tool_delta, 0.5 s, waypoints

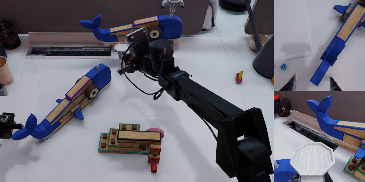R -29 533 610, -62 26 74, 76 1 64, 22. L -341 540 336, 4 82 57, 100 0 -8, 40. Camera 707, 1 77 64, 100 -1 0

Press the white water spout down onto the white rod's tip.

R521441523517500495486 L500500500500500500499
